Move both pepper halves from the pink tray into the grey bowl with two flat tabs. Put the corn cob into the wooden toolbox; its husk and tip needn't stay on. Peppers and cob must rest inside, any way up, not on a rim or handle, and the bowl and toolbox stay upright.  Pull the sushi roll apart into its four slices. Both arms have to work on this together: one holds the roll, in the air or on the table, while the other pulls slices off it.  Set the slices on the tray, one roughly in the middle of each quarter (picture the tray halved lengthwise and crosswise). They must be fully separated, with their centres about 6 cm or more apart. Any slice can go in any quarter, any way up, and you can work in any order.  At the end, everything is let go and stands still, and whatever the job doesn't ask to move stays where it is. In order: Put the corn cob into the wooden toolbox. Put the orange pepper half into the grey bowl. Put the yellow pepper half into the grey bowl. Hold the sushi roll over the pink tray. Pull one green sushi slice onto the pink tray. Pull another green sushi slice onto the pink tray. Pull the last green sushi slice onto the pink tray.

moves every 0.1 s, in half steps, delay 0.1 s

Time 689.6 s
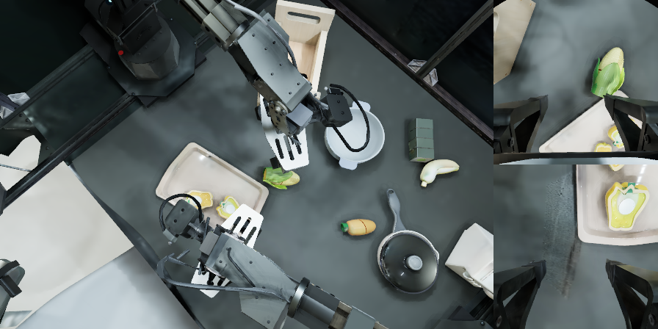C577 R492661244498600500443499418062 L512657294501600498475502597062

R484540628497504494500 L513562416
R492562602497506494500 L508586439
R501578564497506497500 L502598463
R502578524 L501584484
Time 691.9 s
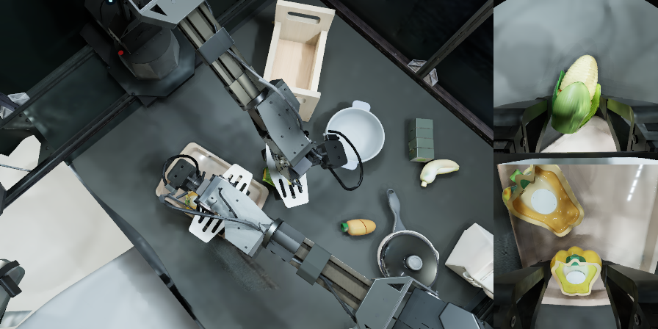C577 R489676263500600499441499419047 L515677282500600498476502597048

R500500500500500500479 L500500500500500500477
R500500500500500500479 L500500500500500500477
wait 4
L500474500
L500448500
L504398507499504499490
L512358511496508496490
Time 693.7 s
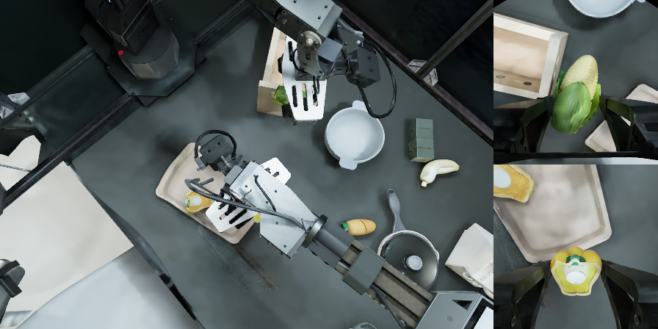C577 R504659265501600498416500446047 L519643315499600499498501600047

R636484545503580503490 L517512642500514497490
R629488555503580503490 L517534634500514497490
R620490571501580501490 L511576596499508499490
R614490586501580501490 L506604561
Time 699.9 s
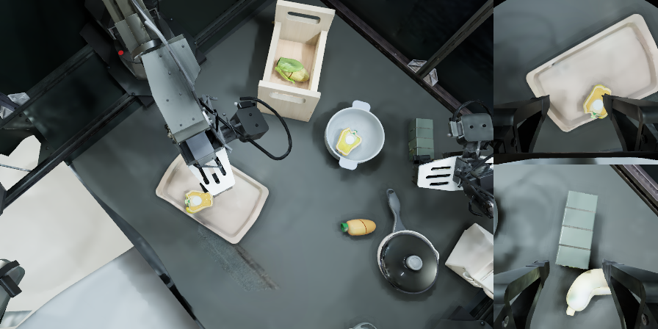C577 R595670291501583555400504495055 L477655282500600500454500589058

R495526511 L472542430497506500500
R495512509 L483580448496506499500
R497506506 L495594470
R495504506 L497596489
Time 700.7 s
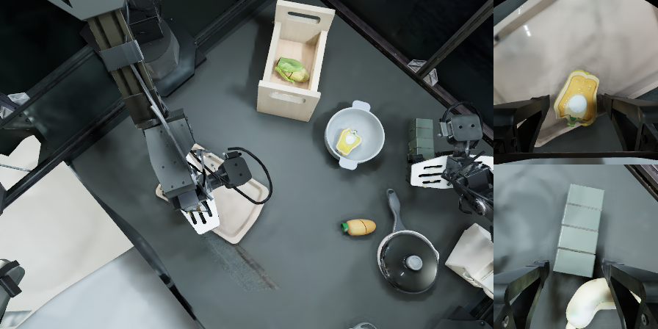C577 R595675293500584555400504494055 L471678269500600499458501591058

hold
hold
hold
R497498500500500500466 L500498500500500500467
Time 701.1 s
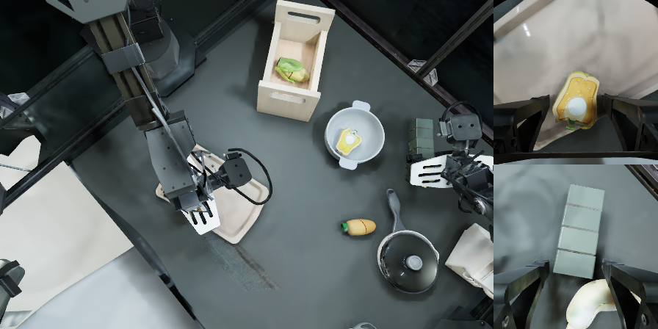C577 R595675293500584555400504494055 L471678270500600499458501591058

R497498500500500500466 L500498500500500500467
R500498500500498500478 L500498500500500500480
R499500499500498500483 L501498499500500500484
R500500500500500500483 L501498499500500500484
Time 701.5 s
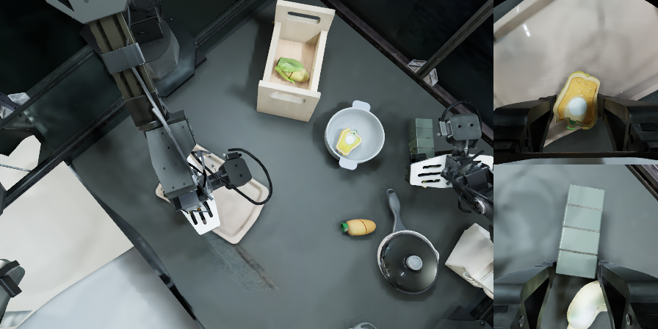C577 R595675293500584555400504494039 L471678270500600499458501591042

R501500499500500500483 L501498499500500500484
hold
hold
hold
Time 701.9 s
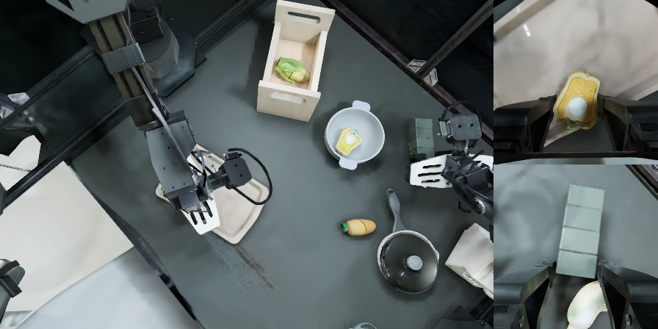C577 R595675293500584555400504494039 L471678270500600499458501591042

hold
hold
hold
hold
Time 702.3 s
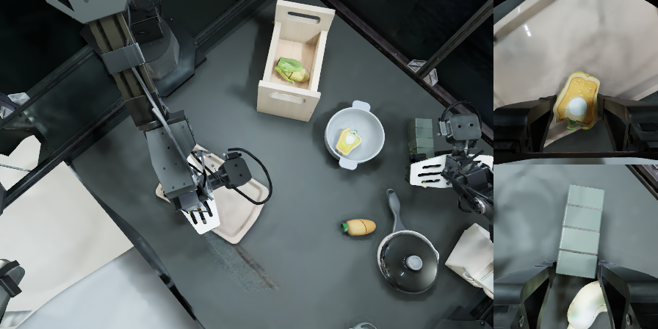C577 R595675293500584555400504494039 L471678270500600499458501591042

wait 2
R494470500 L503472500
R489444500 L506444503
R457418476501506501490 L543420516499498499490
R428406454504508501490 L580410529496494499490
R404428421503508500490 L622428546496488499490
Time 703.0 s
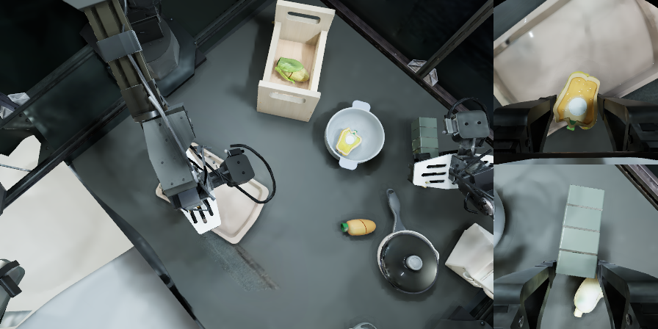C577 R589664289501584555400503498036 L476668272500600500458500591042

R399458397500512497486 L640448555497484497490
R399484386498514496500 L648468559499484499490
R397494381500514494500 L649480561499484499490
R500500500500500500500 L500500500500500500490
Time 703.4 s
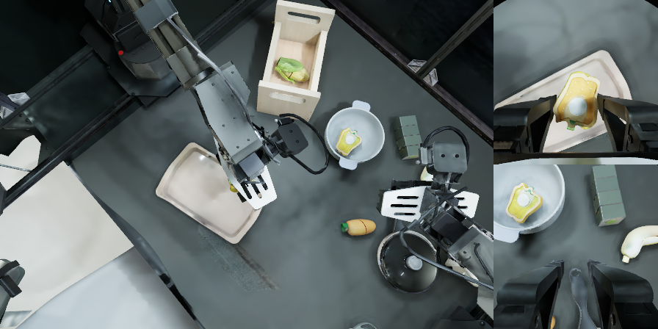C577 R571659273505584554400501507023 L499661280501600499452501588042

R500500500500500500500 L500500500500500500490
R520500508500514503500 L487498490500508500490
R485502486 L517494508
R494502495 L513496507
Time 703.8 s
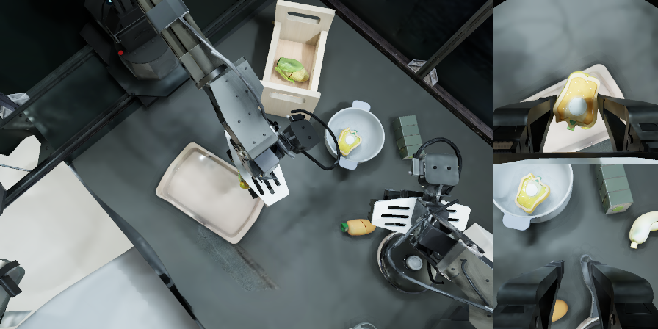C577 R569658270505584553400500508023 L501661281500600499452501588042

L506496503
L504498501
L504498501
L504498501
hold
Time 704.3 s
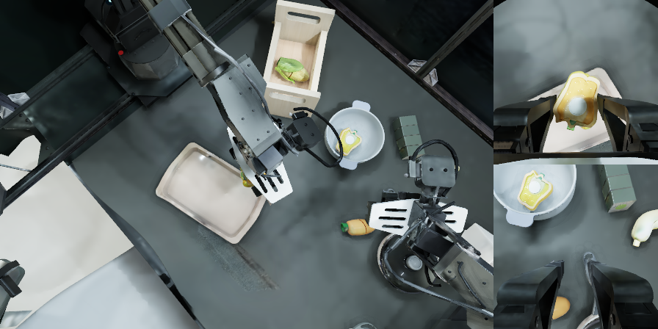C577 R569658270505584553400501508023 L501661281500600499451501587042

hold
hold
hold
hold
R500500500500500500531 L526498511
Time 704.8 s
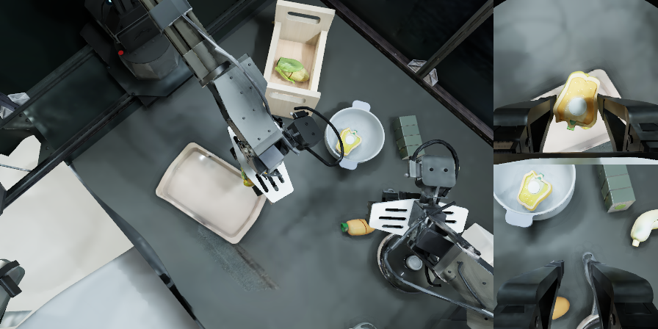C577 R569658270506584553400501509023 L502661281500600499451501587042

R499500499500500500531 L553496522500498500490
R500500500500500500520 L596496541500490500490
R500500500501500499505 L626498556500486500490
L641500564501482501490
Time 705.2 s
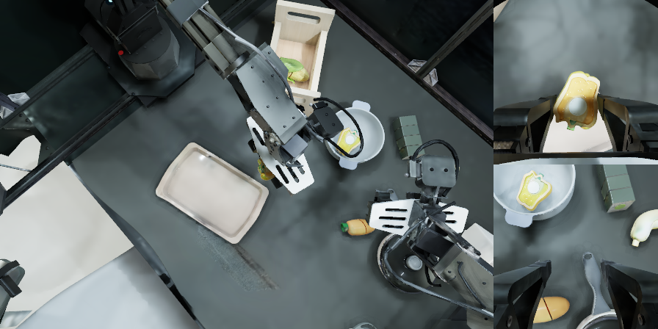C577 R569658270506584554400501509051 L513659285501600498450502586042

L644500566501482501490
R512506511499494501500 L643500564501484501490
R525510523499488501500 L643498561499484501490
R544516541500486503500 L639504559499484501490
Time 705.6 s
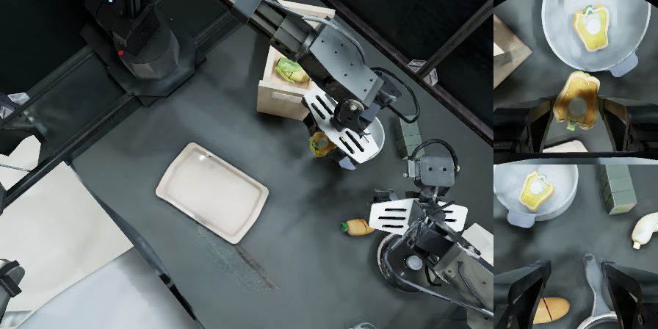C577 R569659271504584554400501505051 L540659297502600499441502581038

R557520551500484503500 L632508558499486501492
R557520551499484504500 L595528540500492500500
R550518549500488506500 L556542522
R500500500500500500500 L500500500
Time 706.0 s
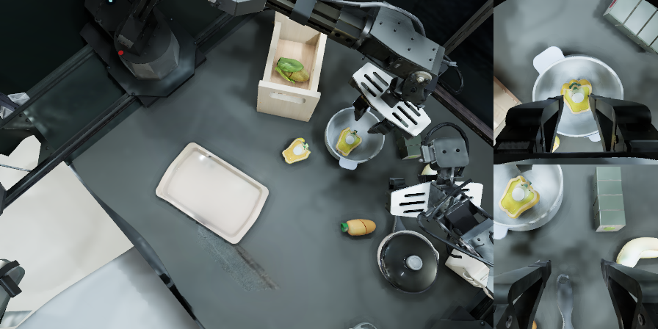C577 R579662279498585553400502493051 L560662307501600499435502576026

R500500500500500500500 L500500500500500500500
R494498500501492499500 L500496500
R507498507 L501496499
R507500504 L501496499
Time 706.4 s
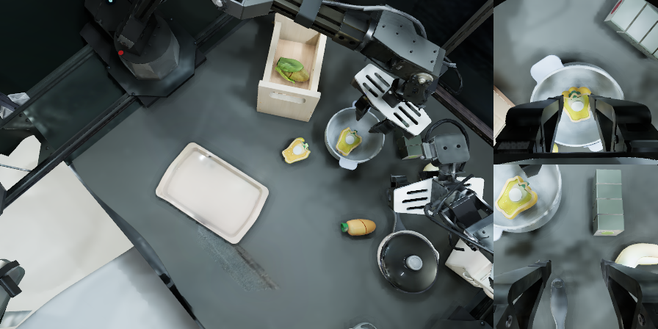C577 R579662280497585553400502491051 L561664308501600499435501576026

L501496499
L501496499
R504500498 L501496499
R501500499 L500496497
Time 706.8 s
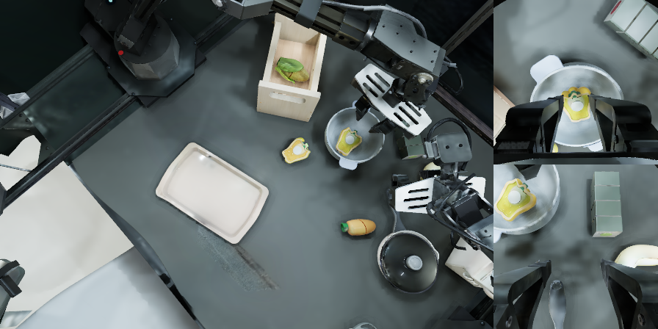C577 R579662280496584553400502491051 L561664308501600499435501576026

L501496499
L501496499
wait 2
R524486504 L491484478501502499500
R544472506 L483470457504506496500
R541444503 L464474422508514488536
R521424498 L446478394511522483536
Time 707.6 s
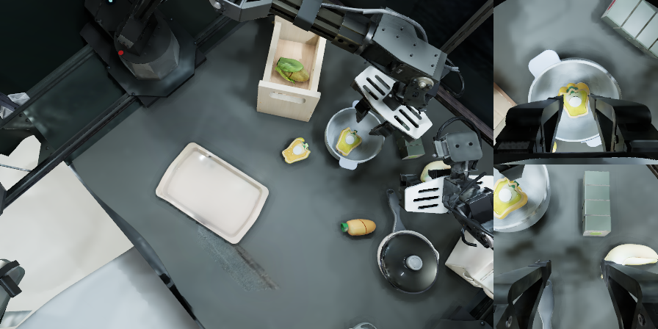C577 R584661280497585552401503490051 L560662305502600501436501577032

R480424495 L406486428512528478523
R452434490 L373496474515530478505
R455458493 L386494519511522480500
R472474501 L408500540508514486500
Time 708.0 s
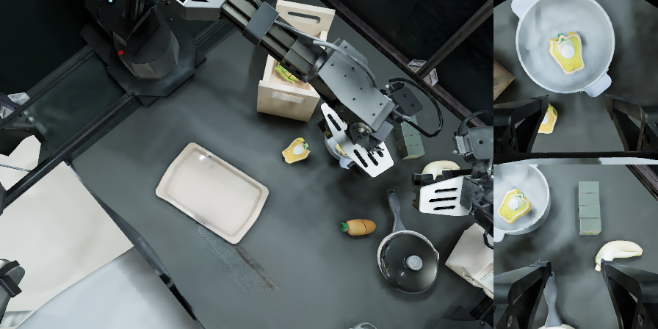C577 R581650277497585552400501491051 L541659294516598507451502587061

R492486506 L446506531505506494500
R495486509 L474506519
R495486509 L489506509
R495486509 L492506503
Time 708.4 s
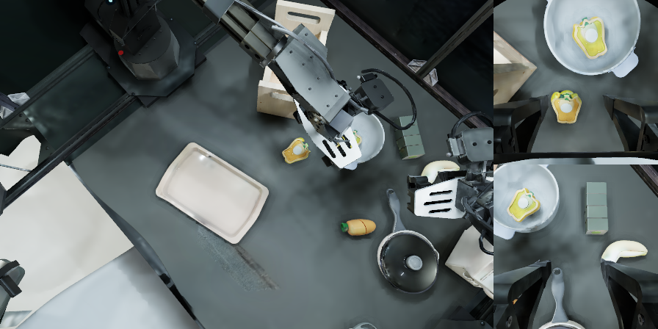C577 R581650277497585552400502491051 L536659298519598508453502588061

R495488506 L494504503
R497494503 L494504503
L494504500
R496498502 L494502500
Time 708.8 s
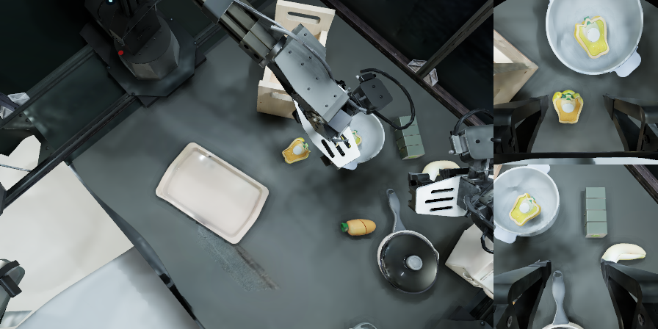C577 R581648278497585553400502491051 L535660298519598509453502588061

L497502500
hold
hold
hold
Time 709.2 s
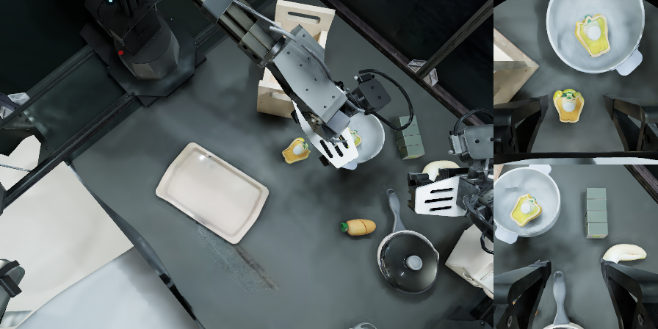C577 R580648278496585553400501491051 L535660298519598509453501588061

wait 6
R517514516 L477512495
R534532532 L453524492
R553568555499502504500 L459564491
R562596572500502506500 L477598495
R546612568499504507500 L494596503
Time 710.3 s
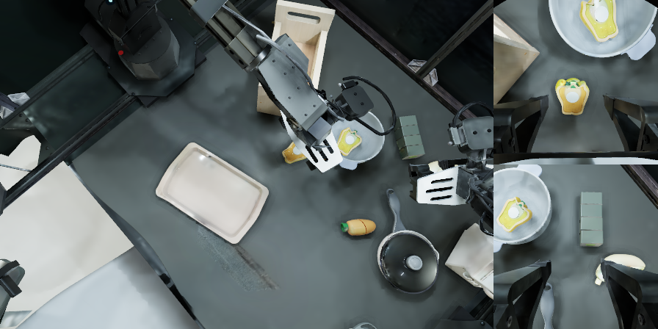C577 R585655284495584554401501489051 L529666297520598508453503588061

R526616557500504506500 L500586508
R508590538 L500554508
R504564525 L500532508
R505532513 L499520510
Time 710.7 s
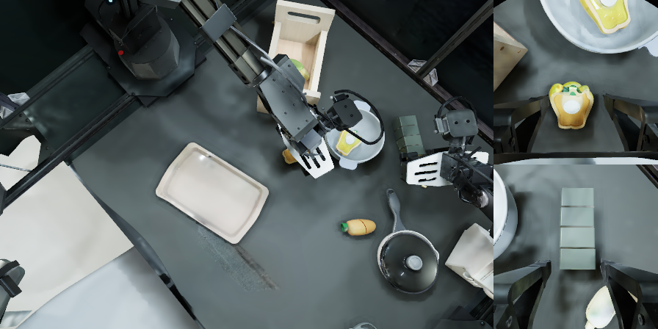C577 R589673294493584554401498490051 L529676296521598507454503588061

R507514504 L499518510
R507504501 L499518510
R507504498 L499518510
R508504497 L497512509
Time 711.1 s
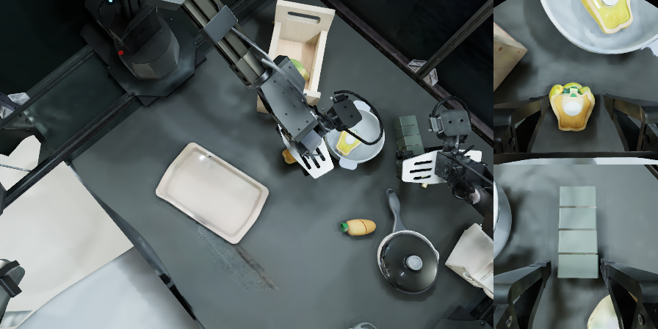C577 R589675295493584554401498490051 L529677297520598508453502588061

R507504496 L497506503
R506504497 L499504501
R504504496
R503502497
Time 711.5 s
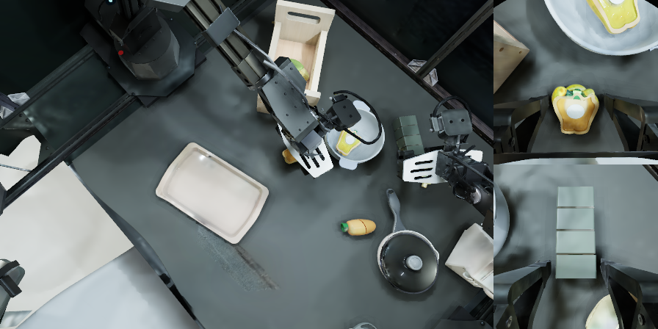C577 R589675295493584554400498490051 L529678298519598509453501588061

R503502497
hold
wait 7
R500500500500500500469 L500500500500502500465
R499500501500500500469 L500500500500502500465
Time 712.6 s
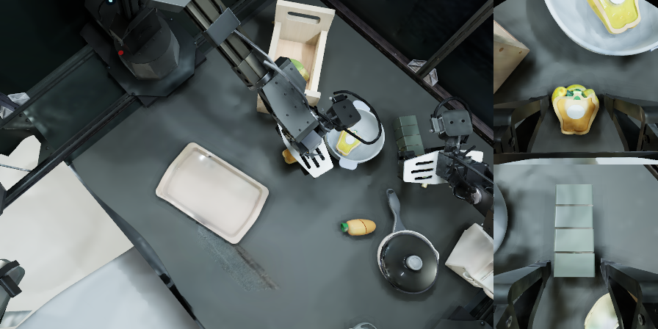C577 R590676295493584554400498490046 L529678298519598509453501588055

R499500501500500500480 L499500499500502500478
R499500499500500500485 L497500500500502500483
R500500500500500500485 L499500501500500500483
R500500500499500501485 L500500500500500500483
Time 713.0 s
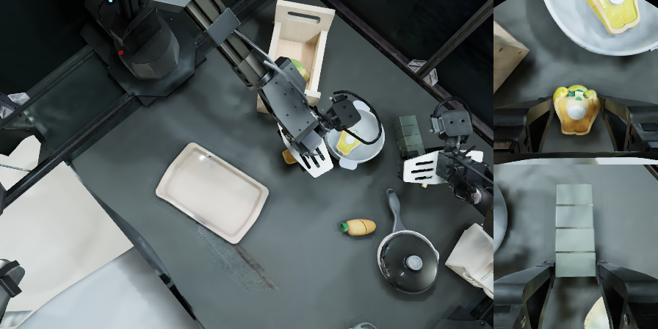C577 R590676295493584554400499490037 L529678298519598509453502588044

hold
hold
hold
hold
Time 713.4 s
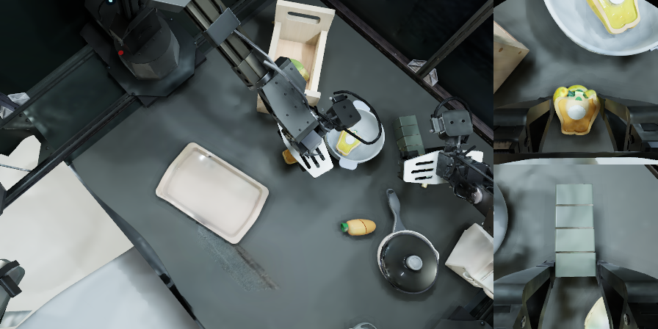C577 R590676295493584554400498490037 L529678298519598509453502588043

hold
R498472493 L500472500
R498444487 L500446500
R475418457503506500490 L533414503
R451408432506510500490 L570392508
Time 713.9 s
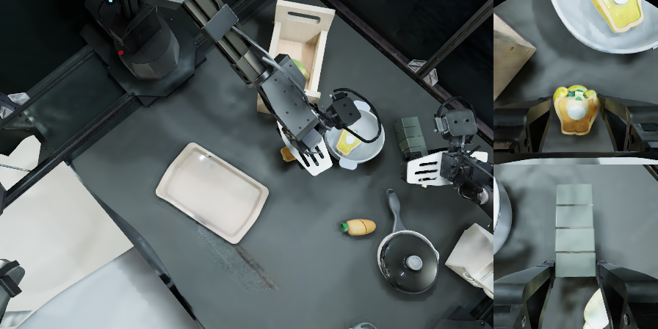C577 R590670292494585552400497495037 L529673298518598510454499589043

R428430413504508496490 L612408518496500496490
R422456408503508494490 L637430527496500496490
R419476402503510494490 L642466532
R418486398503512494490 L638484531
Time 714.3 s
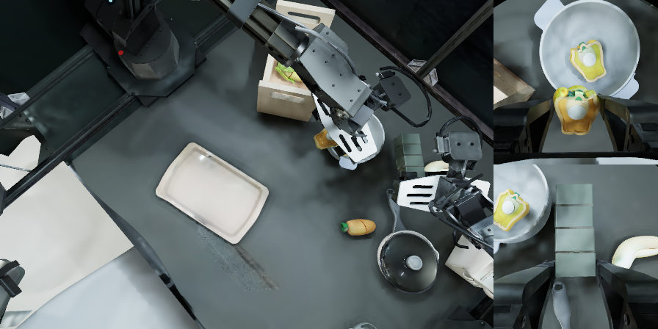C577 R578661278499585553400496505037 L547662302519598509455500589043

R406492390503514494490 L598512518
R398494387503516494490 L560532507
R385498395503518494490 L528538496
R377500406503520494490 L515536490
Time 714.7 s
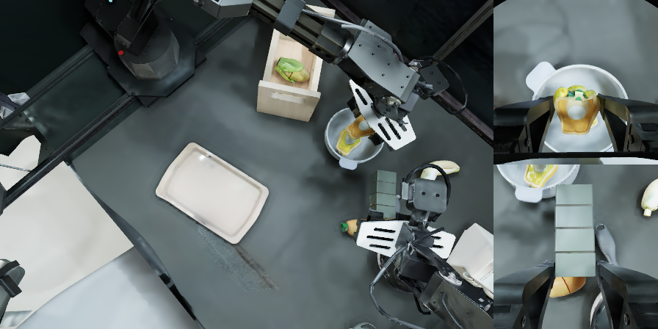C577 R561660259507585552402496518037 L562665307518598509454500589043

R362500431501522496490 L510520490
R354502448501522496490 L503510494
R345504472501524499490
R341506488501524499490 L503498497
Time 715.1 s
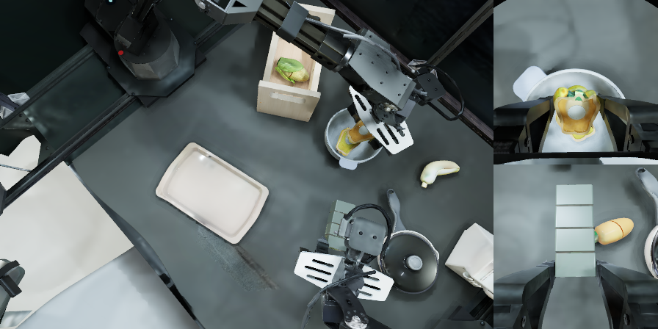C577 R533661246517585550406499535037 L563669306519598508455501589043

R339504502503524500490 L501496496
R339504508503526500490 L504496496
R338504509503522500490 L503496497
R339502511503520500490 L501496496
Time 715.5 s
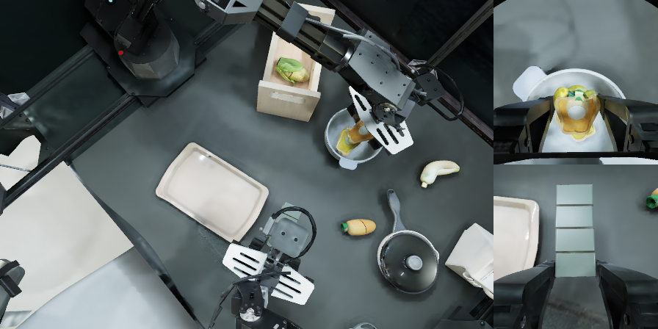C577 R509664247525585547412500548037 L563669306519598508455501589043

R366498506501512501490 L501496496
R397494502 L503496497
R439488500 L503496500
R470484499 L503496500
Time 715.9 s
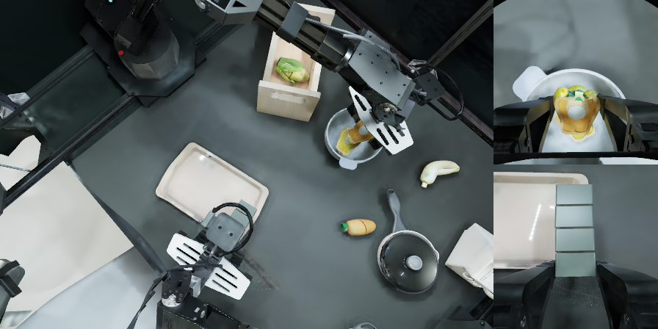C577 R488666249530585544416501555037 L563669306519598508454501589043

R486482498 L503496497
R490482496 L503496497
R491484497
R493484496
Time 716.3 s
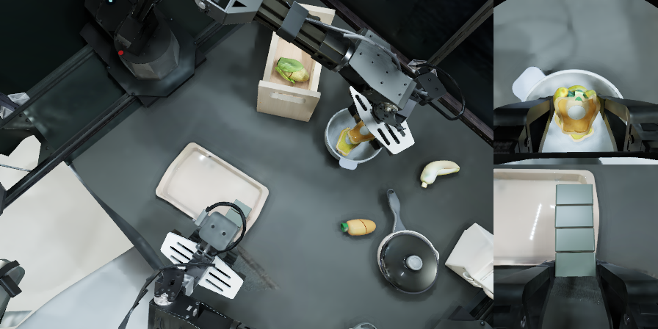C577 R486666250530585544417501555037 L563669306519598508454502589043

R494484497
R494486497
R497488500
R499490501
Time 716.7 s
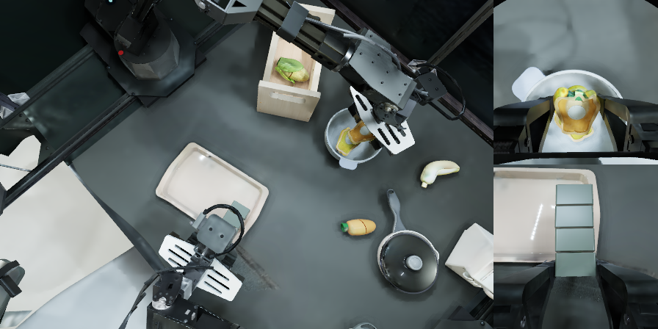C577 R485666249529584545416500554037 L564669306520598508454502589043

R499490501
R499492501
R499492501
R499494501
hold
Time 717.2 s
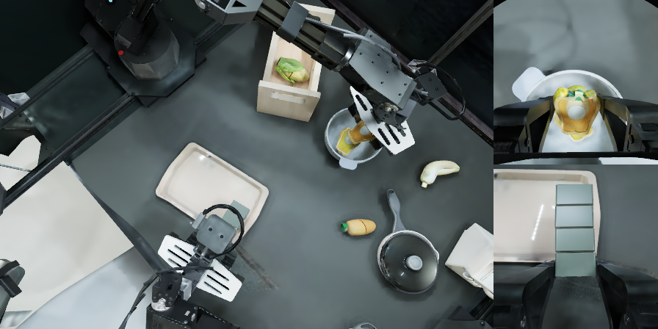C577 R485665249529584545416500554037 L564669306520598508454502589043

hold
hold
L500500500500500500514
L500502500500500500512
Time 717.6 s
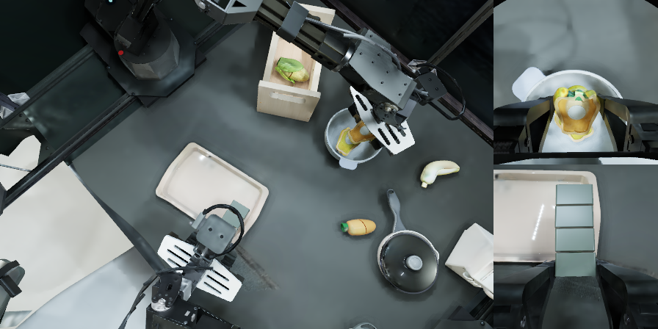C577 R485665249529584545416499554037 L564669306520598508454502589044

L499502501500500500509
hold
hold
hold
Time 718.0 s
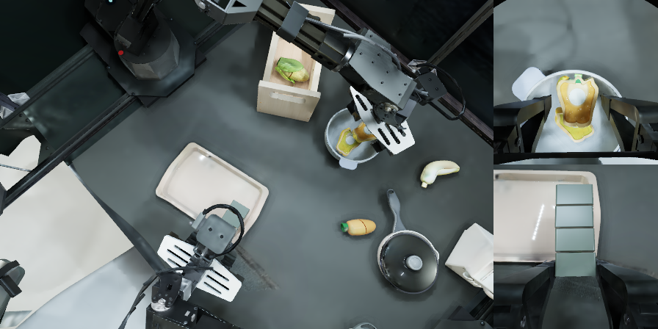C577 R485665249528584545416499554037 L564669306520598508454502589054

L497480500
L494456497
L476442488499498501500
L458432474497498500500
L421442453490488505500
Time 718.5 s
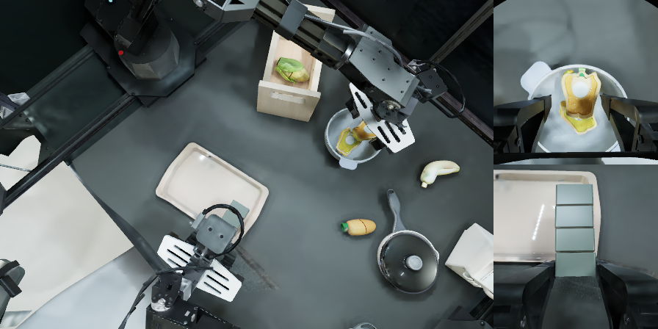C577 R485665249528584545416499554037 L561665306517598509453500588054

L388464444488478513500
L368482439484472520500
L365490439482472522500
L364496441481470520500
